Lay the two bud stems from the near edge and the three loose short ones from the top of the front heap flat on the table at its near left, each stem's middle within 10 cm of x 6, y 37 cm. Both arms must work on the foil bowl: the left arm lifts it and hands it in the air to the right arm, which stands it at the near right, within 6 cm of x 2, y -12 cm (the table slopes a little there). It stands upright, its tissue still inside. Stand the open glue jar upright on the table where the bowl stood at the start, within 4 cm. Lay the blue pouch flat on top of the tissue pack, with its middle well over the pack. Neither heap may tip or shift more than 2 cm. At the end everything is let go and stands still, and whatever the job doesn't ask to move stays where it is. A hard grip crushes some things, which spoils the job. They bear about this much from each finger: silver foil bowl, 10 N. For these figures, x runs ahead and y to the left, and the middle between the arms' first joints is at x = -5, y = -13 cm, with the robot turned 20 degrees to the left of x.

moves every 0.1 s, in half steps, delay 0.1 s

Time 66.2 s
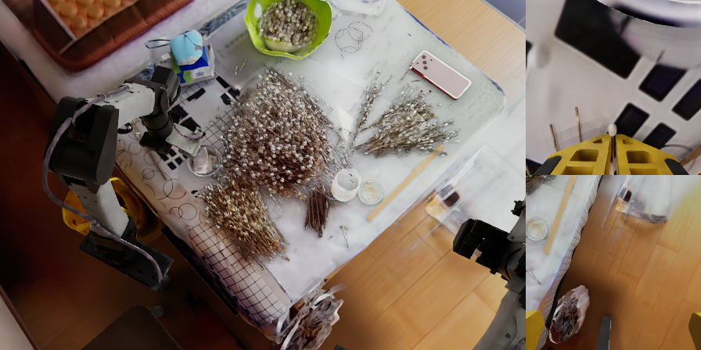C568 R603696293519591538589500454094 L441775378502600498468499405002

hold
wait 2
L500500500500500500515
L500500500500500500515
L500500500502500500510
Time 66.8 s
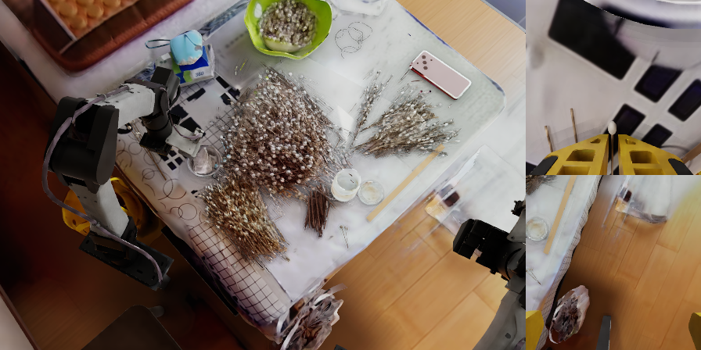C568 R603696293519591538589500454094 L440775377502600497468498405014

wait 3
L505474515508500498500
L508446529514500497500
L515426515514494497500
L521406504513486495500
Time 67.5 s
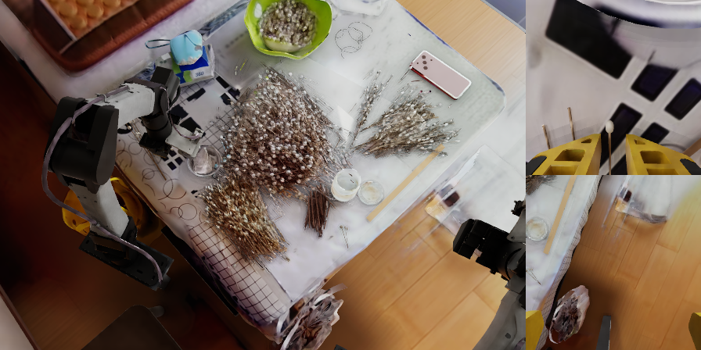C568 R603696293519591538589500454094 L440772376501600497470497405015

L535406470510472498500
L548414445504460499500
L566426423506448499500
L573438411508438498500
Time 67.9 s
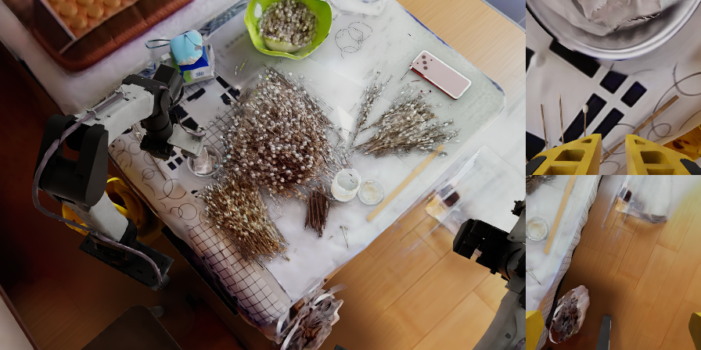C568 R603696293519591538589500454094 L447760365501600497486497401015

L578458392508432498500
L575478380504426499500
L572488377504422499500
L572490377504420499500
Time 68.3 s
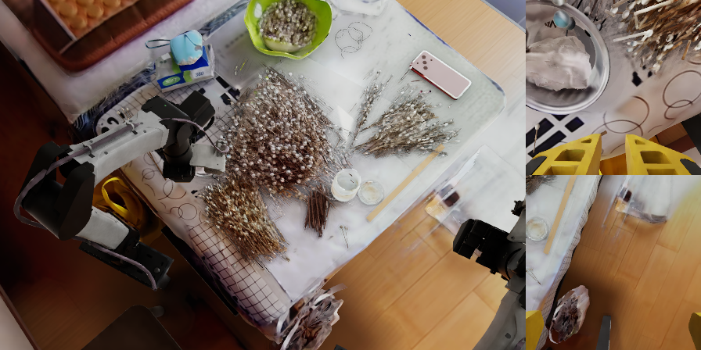C568 R603696293519591538589500454094 L460758345500600499513499401015

L572488377504418497500
L570488377504416497500
L568490377502414498500
L570490377502414498500
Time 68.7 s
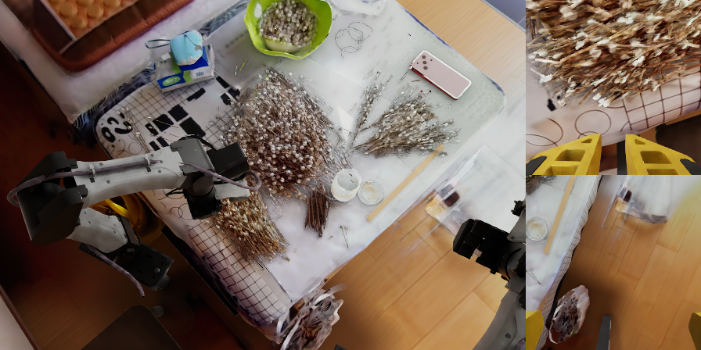C568 R603696293519591538589500454094 L470758326499600501539501408015

L568500388502416498500
L574504397501418496500
L568516423503428493500
L557526439503438493500
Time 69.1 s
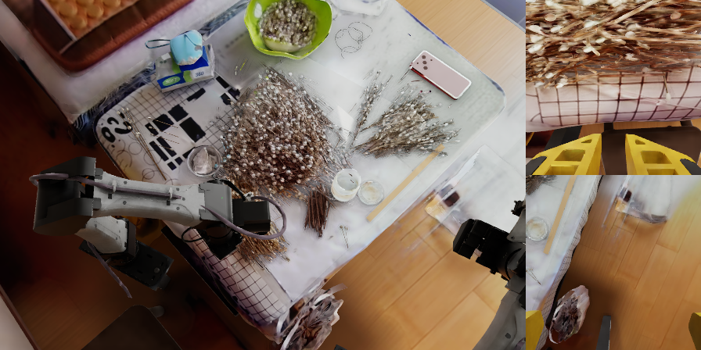C568 R603696293519591538589500454094 L480763307497600502570504428015

L539524461503456493500
L529518473501470496500
L519514482501482496500
L513516485502492498500
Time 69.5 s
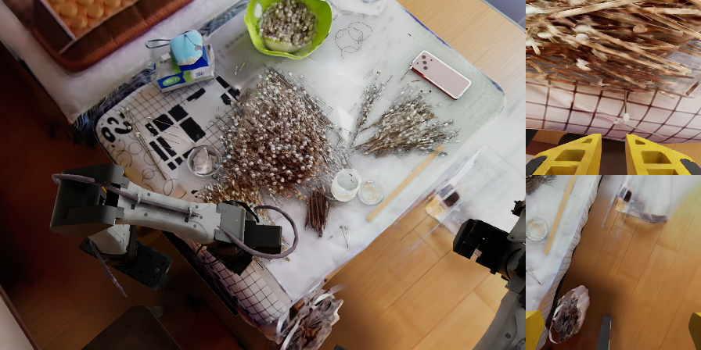C568 R603696293519591538589500454094 L484767303498600502580503440015

L508510488
L500506492
L498500492
L500498492
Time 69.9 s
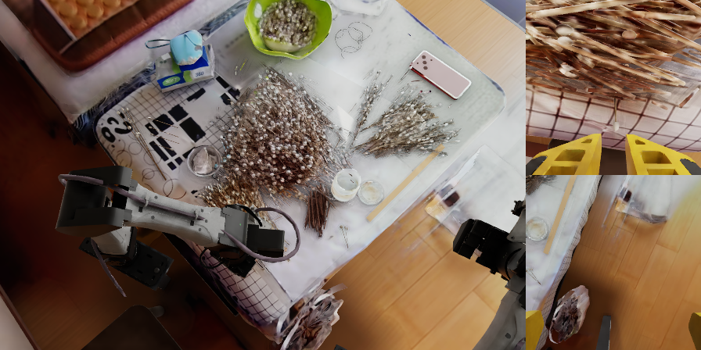C568 R603696293519591538589500454094 L485769302498600502581503441015

L501498494
L501498494
L499498496
hold
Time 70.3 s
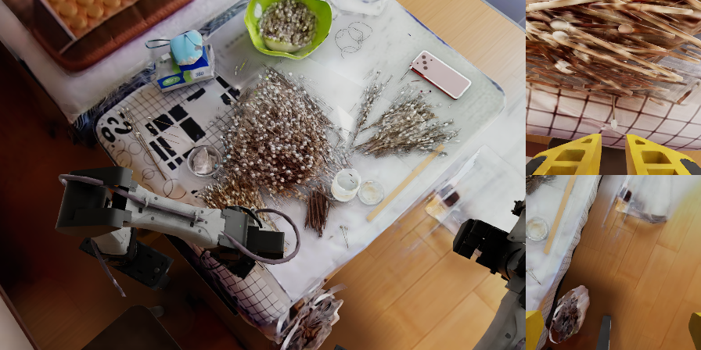C568 R603696293519591538589500454094 L485769301498600502581503441015

hold
hold
L500508502500494500500
L501518506500488500500
L502524508500488500500
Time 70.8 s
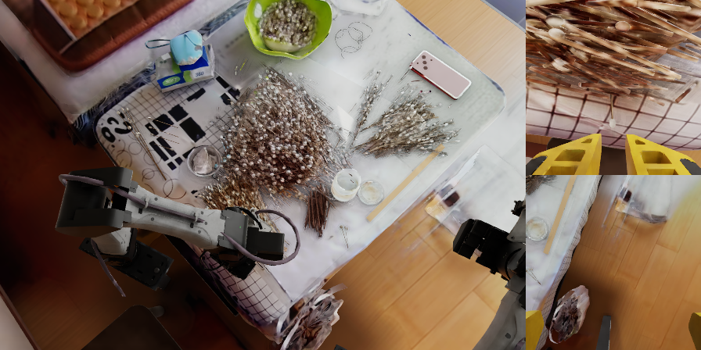C568 R603696293519591538589500454094 L485770301499600502582502442015

L498528509500492502500
L498522509
L497518507
L499512506
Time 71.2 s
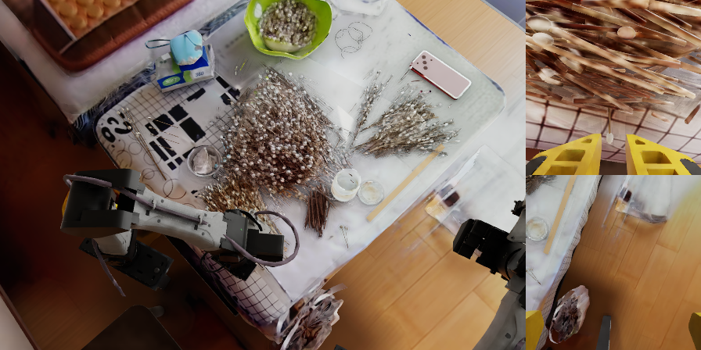C568 R603696293519591538589500454094 L485773301499600502583502444015

L497508507
L497504507
L499504506
L499502506
L499502506
L499502506
L499502506
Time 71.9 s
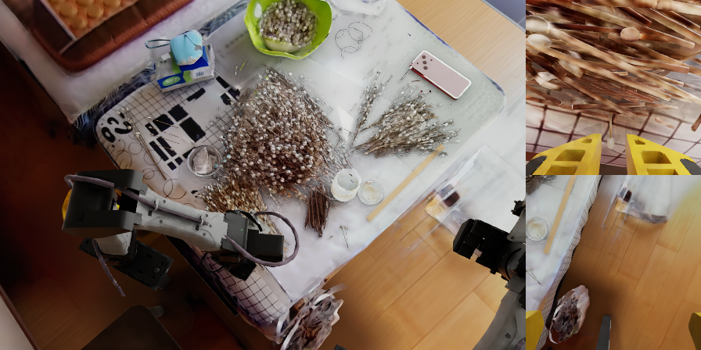C568 R603696293519591538589500454094 L485774301499600502583502444015

L501502504
hold
hold
hold
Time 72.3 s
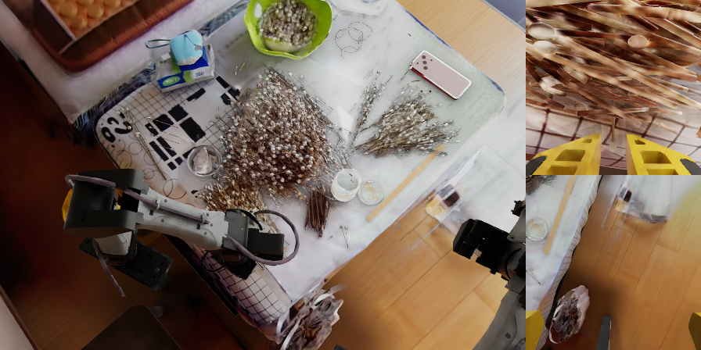C568 R603696293519591538589500454094 L485774302498600502583503445015

hold
L500504500
L500508500
L498510500
L496510501
L498508500
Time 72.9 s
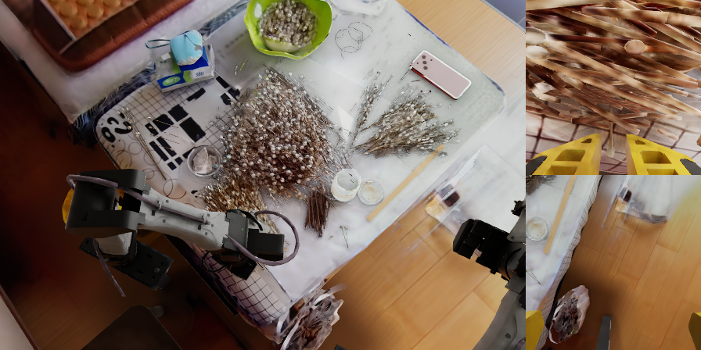C568 R603696293519591538589500454094 L485775302499600502583502445015

L498506500
L498506500500500502485
L496506501500500502485
L492506502
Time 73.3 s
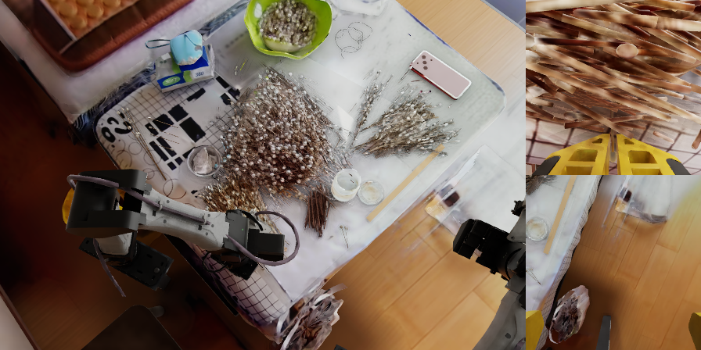C568 R603696293519591538589500454094 L486775301500600502583501445003

L492506502
L492506502
L506482501500500498498
L518458500500500490498
L516448501500500492498
L514438499500500492498
L512442500501500494498
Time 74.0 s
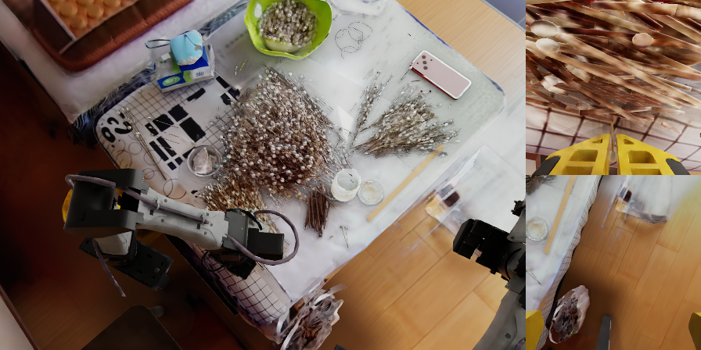C568 R603696293519591538589500454094 L484772302497600502583503445003

L508448500499500496498
L512460500
L518466500500500492498
L520470498500500490498
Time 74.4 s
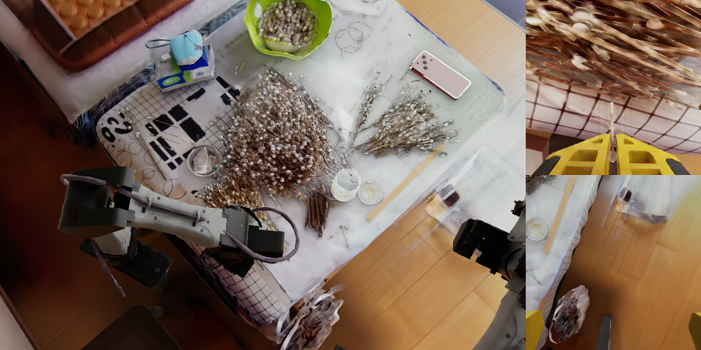C568 R603696293519591538589500454094 L483770302494600502583506445003

L520472498500500490498
L520472498500500490498
L520472498500500490498
L516476499500500492498
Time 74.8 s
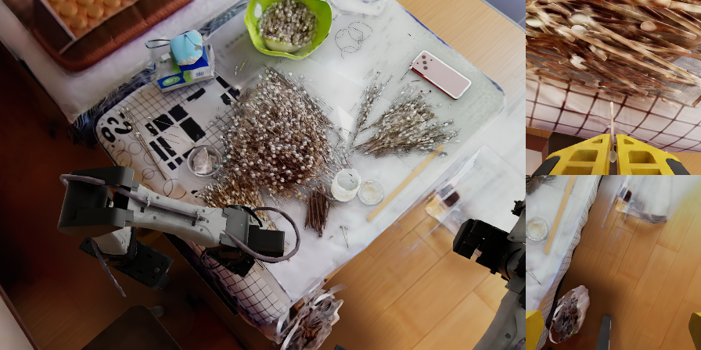C568 R603696293519591538589500454094 L485767302498600502583503445003

L508486500
L502496500
hold
hold
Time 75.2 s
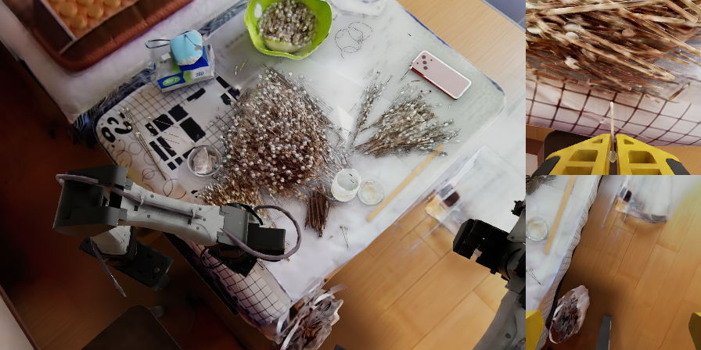C568 R603696293519591538589500454094 L485766302498600502583503445003

L491484514500510500498
L481470528500518500498
L467456556499536496498
L455450577499552496498
L436468597500568498498
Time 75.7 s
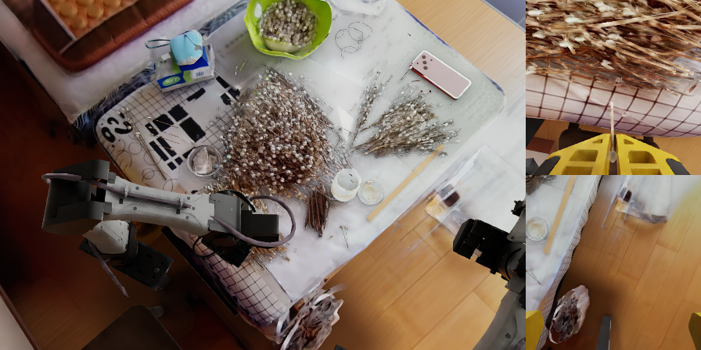C568 R603696293519591538589500454094 L480759310500600502579501438003

L424492606500578500498
L408514609501584504498
L398524607500590508498
L399524605500594508498
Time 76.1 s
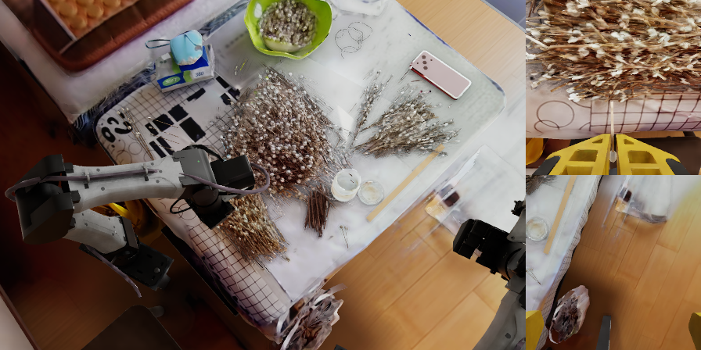C568 R603696293519591538589500454094 L469756331504600503559500419003

L401524604498596509498
L403524602498596509498
L405526602496598509498
L415540600495598507498
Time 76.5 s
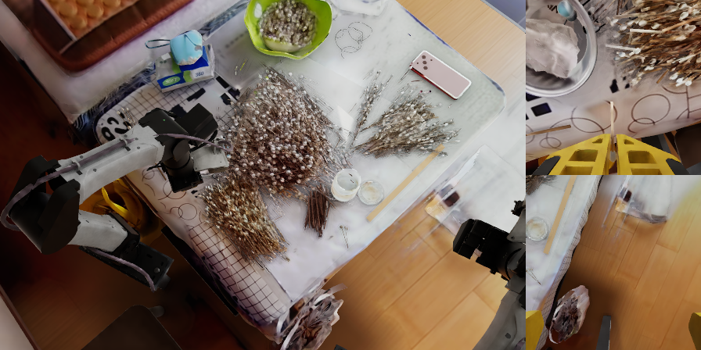C568 R603696293519591538589500454094 L453757350502600501529500404003

L426546605498598502498
L439562590498592502498
L448574574496586503498
L463572547495568503498
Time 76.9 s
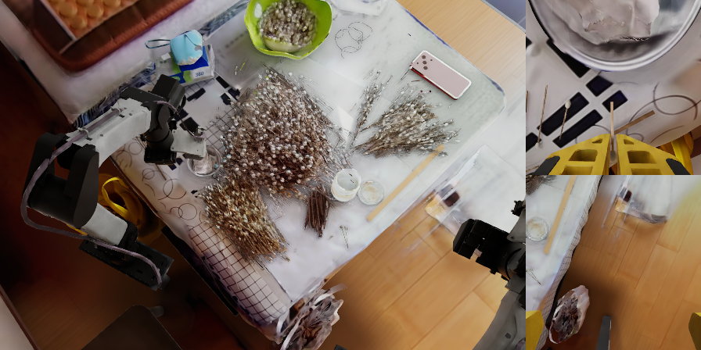C568 R603696293519591538589500454094 L442766368502600502491502400003

L474560530494554501498
L486548513494536501498
L493544504494522501498
L497536496494514499498
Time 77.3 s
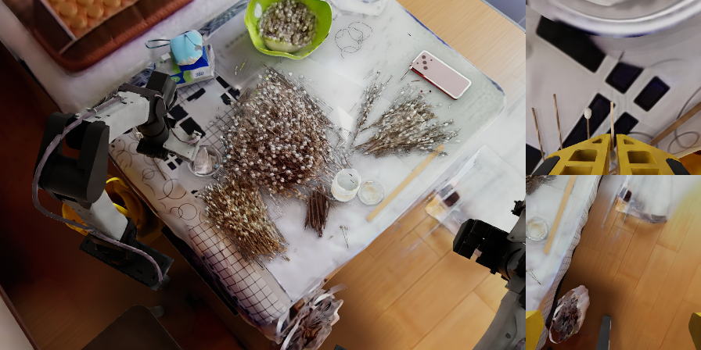C568 R603696293519591538589500454094 L440772374502600502471502404003

L496528491492508500498
L495526487492506500498
L495524487492504500498
L495524487492504500498
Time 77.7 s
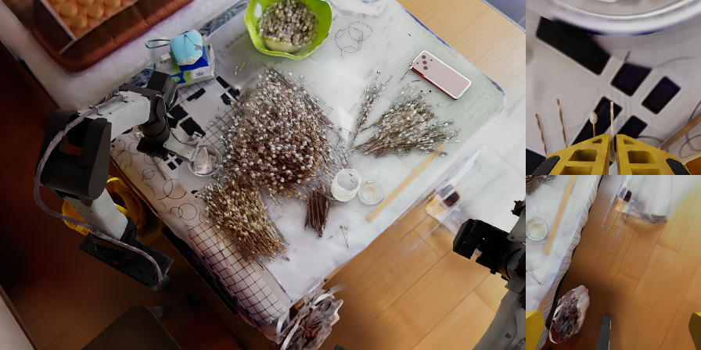C568 R603696293519591538589500454094 L440772374502600502469502405003

L495524487492502500498
L497520486492502500498
L499514486494502499498
L500510490
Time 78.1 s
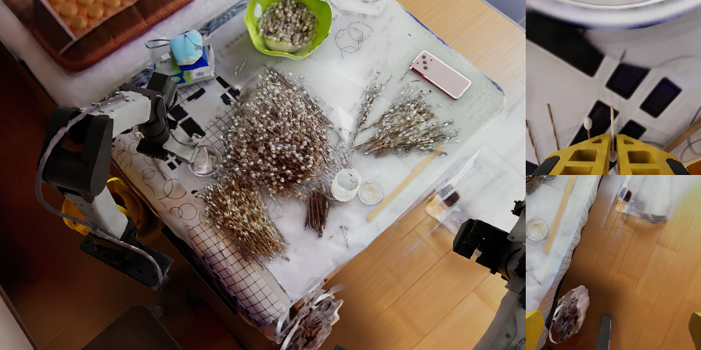C568 R603696293519591538589500454094 L439775373501600499468499405003

L503504493
L503502495
hold
hold
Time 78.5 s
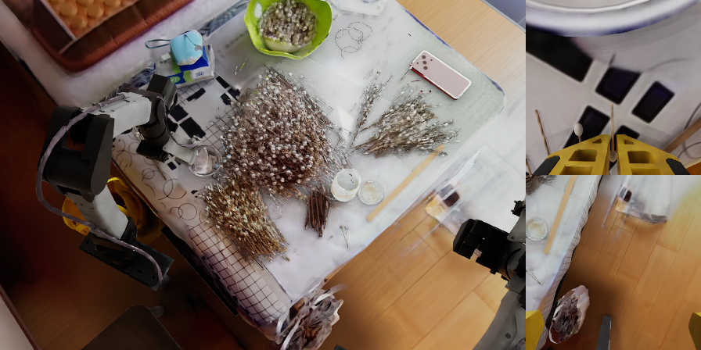C568 R603696293519591538589500454094 L439775372502600498468499405003

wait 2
L502500500500500500514
L502500500500500500514
L502500500500500500510
hold
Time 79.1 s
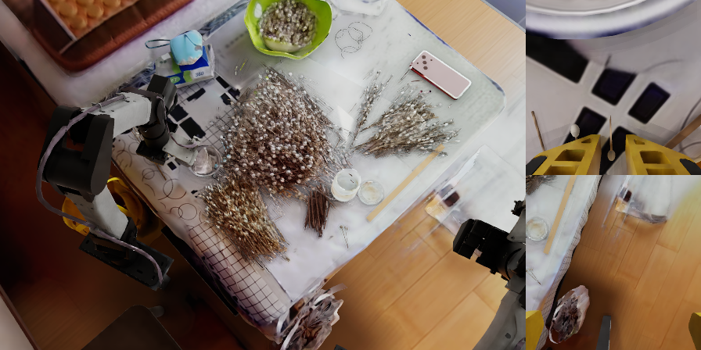C568 R603696293519591538589500454094 L439775372502600498468498405014

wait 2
L505472515508500498500
L508446527514500497500
L511426524514492487507
L514408526515486476507
L515418513510476461515
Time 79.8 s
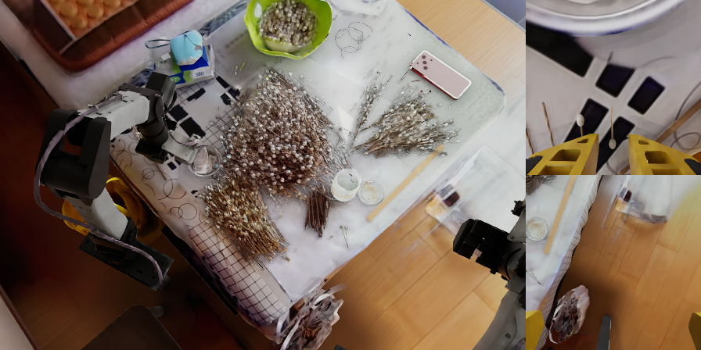C568 R603696293519591538589500454094 L440768373508600500471502404024

L518432498504466450512
L527436494502462442518
L533434493503462438512
L542440485503462436517
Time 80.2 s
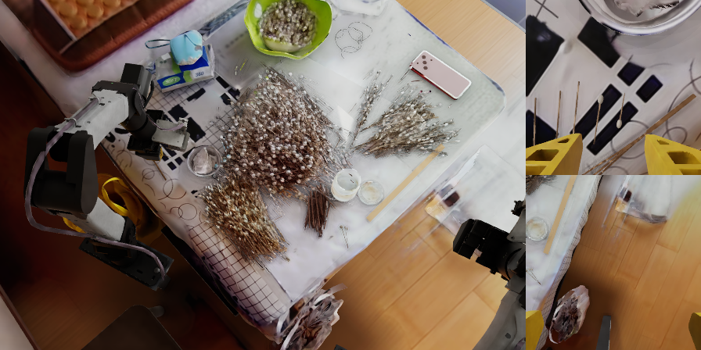C568 R603696293519591538589500454094 L442761372533594506492509401048

L547444482503462436512
L554452476503460434518
L557456478503460434512
L561466469498458433517
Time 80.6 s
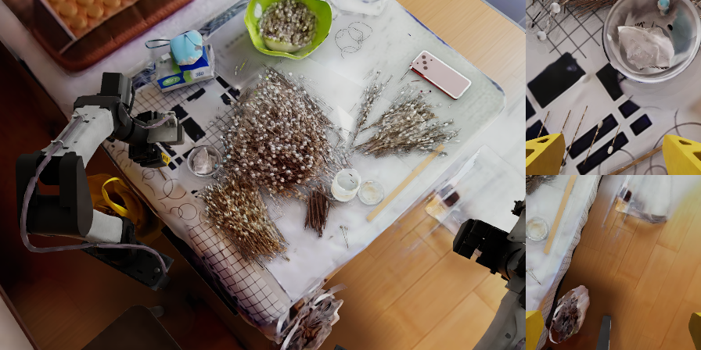C568 R603696293519591538589500454094 L449756370558579519515513402071

L562474465496458431512
L561480461494458432517
L561486459490460431512
L547496462483470446508
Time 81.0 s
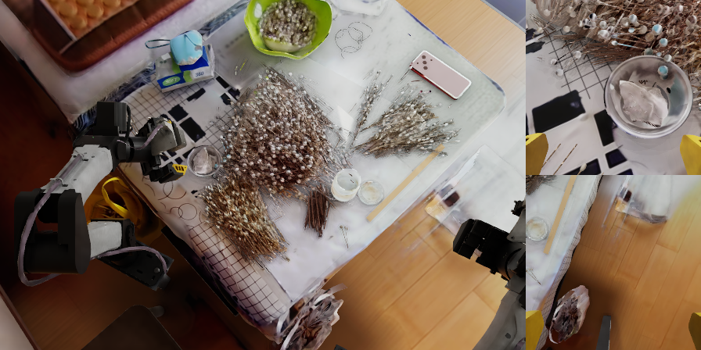C568 R603696293519591538589500454094 L456755368572558538536515408091

L535508464475480460500
L520516479479488478500
L512518489485494487500
L509512492490498492500
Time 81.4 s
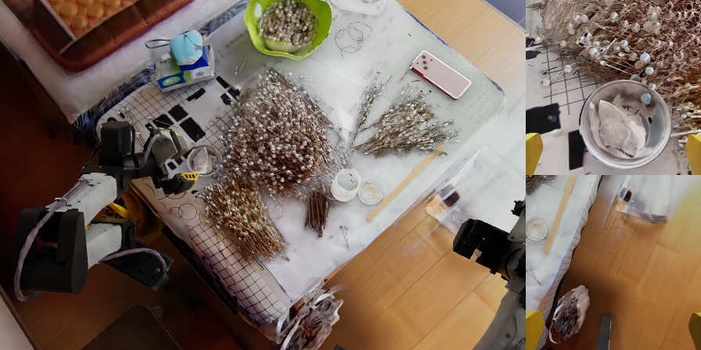C568 R603696293519591538589500454094 L460758364577549540545502411093

L507506492493500495500
L507498494
L505494497
L505494497
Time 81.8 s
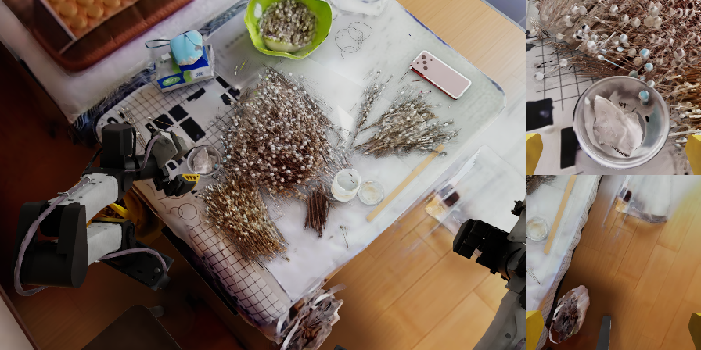C568 R603696293519591538589500454094 L460759363577549540546499411093

L505494497
L505496497
L504496499
L502496500
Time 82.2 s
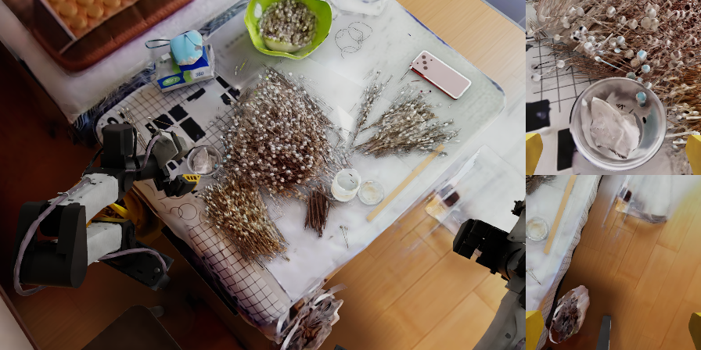C568 R603696293519591538589500454094 L461759363578549539545498411093

L500496500
hold
hold
hold
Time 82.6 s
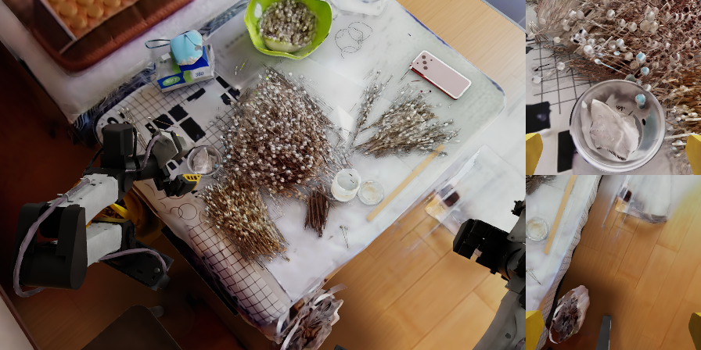C568 R603696293519591538589500454094 L461759363578549539545498411093

hold
L500512498
L499522496
L499536494
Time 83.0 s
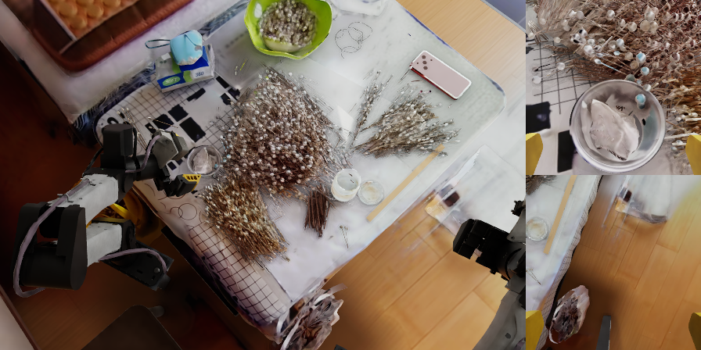C568 R603696293519591538589500454094 L461760363578548540545500411093

L498546492
L499546494
L499542494
L509520512498500500500
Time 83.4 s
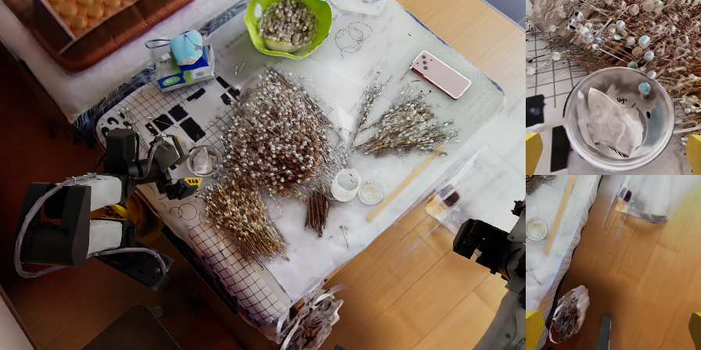C568 R603696293519591538589500454094 L461766363578548539545500411093

L518500529502500500500
L525494534
L525492540504496501500
L522496538502492502500
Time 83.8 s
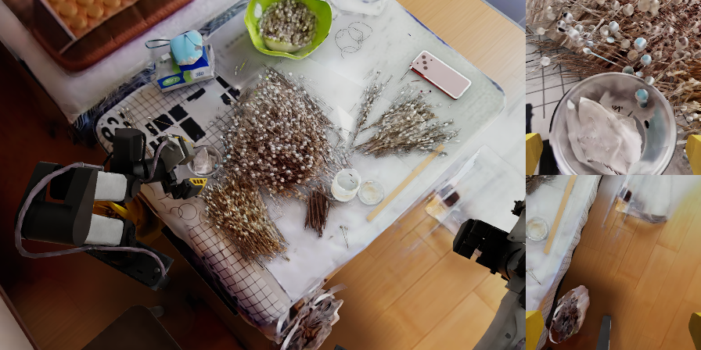C568 R603696293519591538589500454094 L466765365581546537542500409093

L520500535501490504500
L512510520495490505500
L504518507493490506500
L498514509497492505500
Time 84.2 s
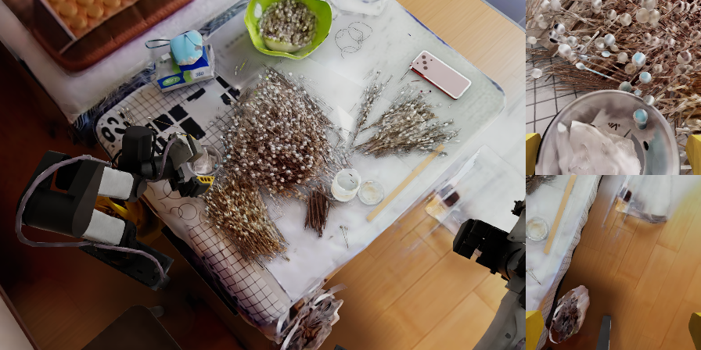C568 R603696293519591538589500454094 L469766365580547537542498409093

L496512509497492505500
L493512508499492504500
L494510509499494504500
L493512508499494504500
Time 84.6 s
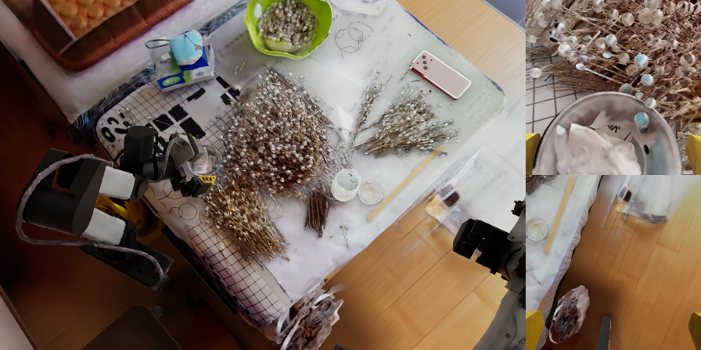C568 R603696293519591538589500454094 L469766365580547537543498410093

L493512506499494504500
L493508506499496504500
L496504503
L498502502
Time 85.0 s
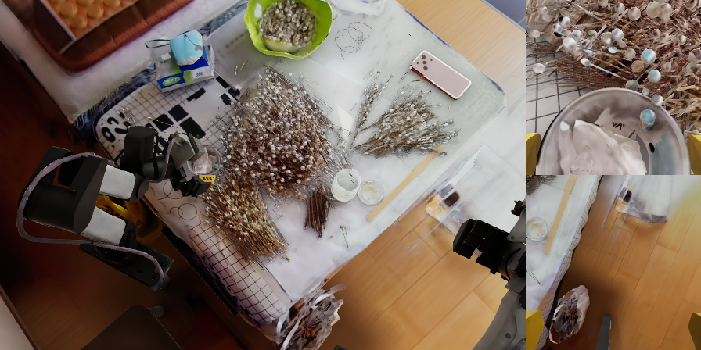C568 R603696293519591538589500454094 L469767366578549538545498411093

L498502502
hold
hold
hold
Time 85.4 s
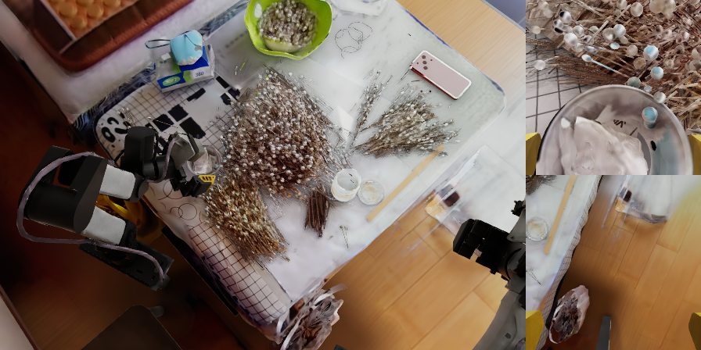C568 R603696293519591538589500454094 L468768366578550538545498411093

hold
L500496502502500500489
L500496502502500500489
L500498502502500500495
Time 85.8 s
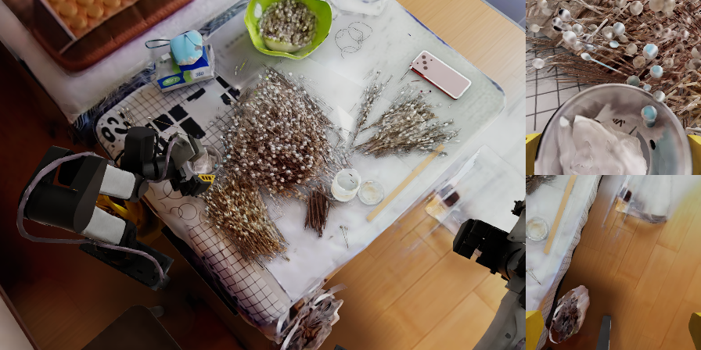C568 R603696293519591538589500454094 L468768366578550538545498411085

hold
hold
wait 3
L503470514508500498500
L507444525514500497500
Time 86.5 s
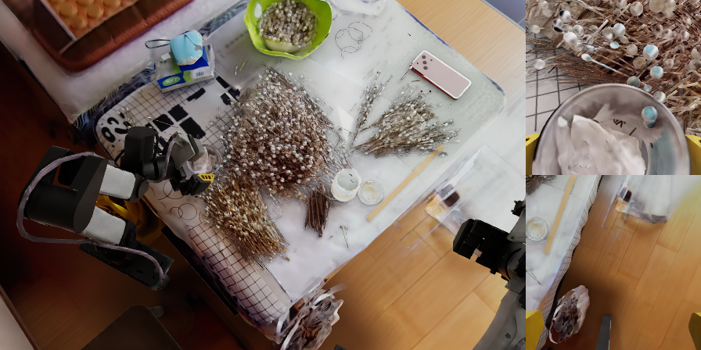C568 R603696293519591538589500454094 L468768366578550538545497411085

L506428521512500498500
L503426514510500498500
L500442500502500500500
L499452496500500500500
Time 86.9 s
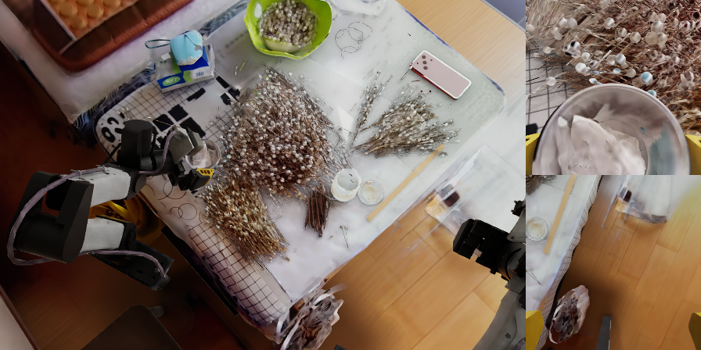C568 R603696293519591538589500454094 L468760366578550538546497411085

L500464502
L502472508508500498500
L502480510506500499500
L502484508
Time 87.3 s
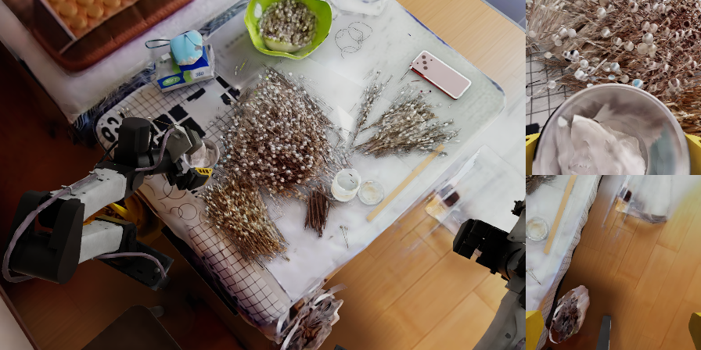C568 R603696293519591538589500454094 L468757365578550538546497411085

L502484508
L502484508
L502486508
L501492504
